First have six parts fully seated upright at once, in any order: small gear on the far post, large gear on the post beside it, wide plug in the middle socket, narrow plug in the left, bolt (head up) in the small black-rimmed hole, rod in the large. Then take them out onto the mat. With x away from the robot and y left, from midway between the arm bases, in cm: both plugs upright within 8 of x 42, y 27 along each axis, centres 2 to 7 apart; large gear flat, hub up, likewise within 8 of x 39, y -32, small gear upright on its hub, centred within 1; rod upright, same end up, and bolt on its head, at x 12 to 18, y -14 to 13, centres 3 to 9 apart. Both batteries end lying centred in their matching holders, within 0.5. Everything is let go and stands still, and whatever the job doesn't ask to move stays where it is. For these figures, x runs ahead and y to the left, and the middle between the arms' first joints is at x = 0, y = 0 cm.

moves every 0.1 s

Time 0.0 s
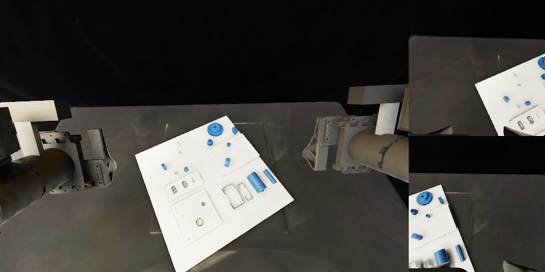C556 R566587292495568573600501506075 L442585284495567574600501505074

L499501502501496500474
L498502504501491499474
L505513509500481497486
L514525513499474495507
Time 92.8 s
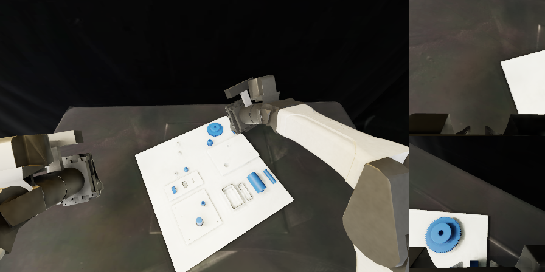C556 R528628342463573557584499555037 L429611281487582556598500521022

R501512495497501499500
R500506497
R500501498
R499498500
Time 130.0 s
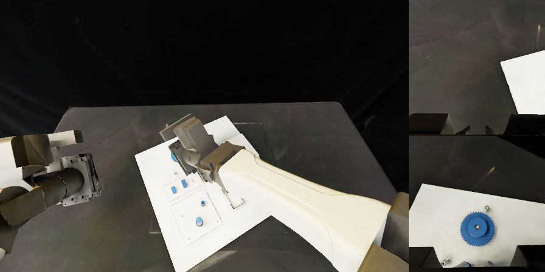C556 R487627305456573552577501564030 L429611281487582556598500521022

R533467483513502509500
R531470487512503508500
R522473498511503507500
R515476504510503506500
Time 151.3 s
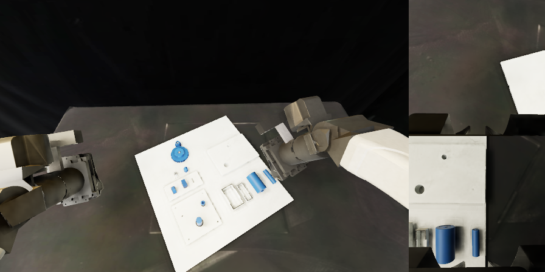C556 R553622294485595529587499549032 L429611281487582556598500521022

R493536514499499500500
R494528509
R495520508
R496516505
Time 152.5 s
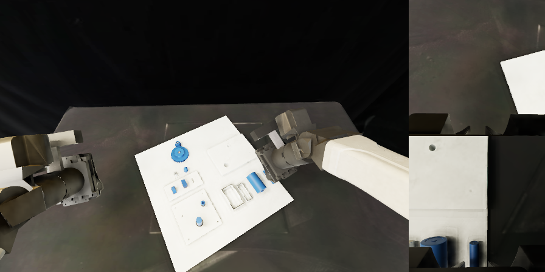C556 R553632296485595528587499549032 L429611281487582556598500521022

R497509501
R497508501
R498505500
R498501500
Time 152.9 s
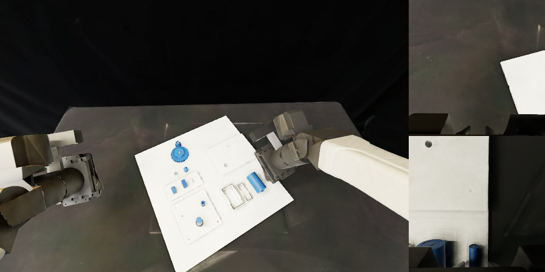C556 R553634296486595527587499549032 L429611281487582556598500521022

R498499500
hold
hold
hold
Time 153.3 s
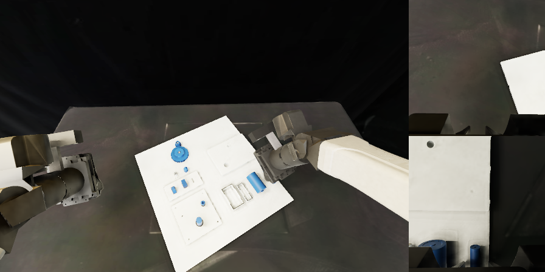C556 R552634296485595527587499550032 L429611281487582556598500521022

R500499501500500500468
R500499500500500500468
R500499500500500500481
R500499500500500500490
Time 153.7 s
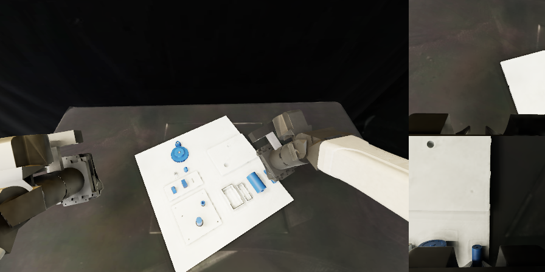C556 R552634296485595527587499550011 L429611281487582556598500521022

R500499500500501500490
R500499501500501500490
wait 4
R501495496498500499490
R502490491496500499490
R502474491496501499490
R502458493497502499490
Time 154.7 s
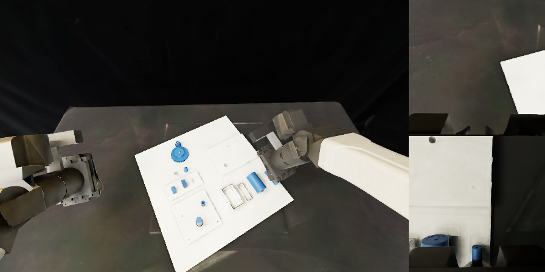C556 R553631294486596523587501550011 L429611281487582556598500521022

R492457493498504499490
R484462489499506499490
R465475475496506497490
R453485465494507496490
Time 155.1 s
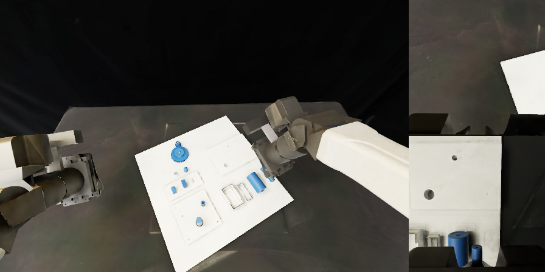C556 R544623292487597521588501548011 L429611281487582556598500521022

R451490467495505496490
R456492474497504497490
R475499489499504499490
R489506500501504499490
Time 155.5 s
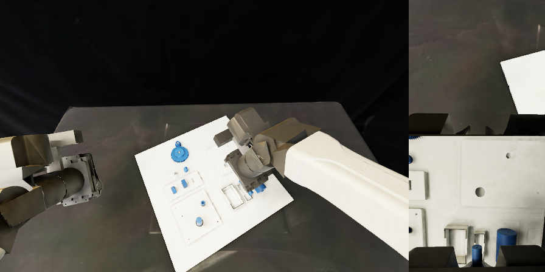C556 R529621283488598518587502550011 L429611281487582556598500521022

R501516504501504499490
R503522504501502498490
R505520500
R505517498499502498490
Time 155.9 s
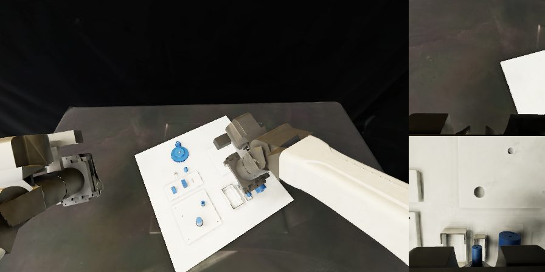C556 R529626283489598517587501549011 L429611281487582556598500521022

R505510500
R504506502
R503505502
R503505501
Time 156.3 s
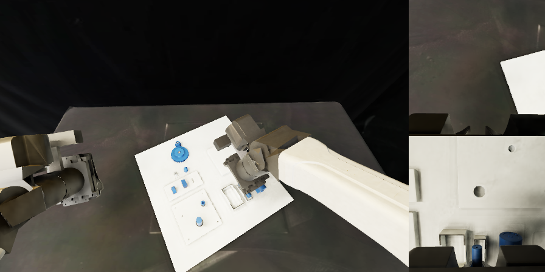C556 R529627283489598518587501548011 L429611281487582556598500521022

R504505500
R504505500
R503504500
R502502501
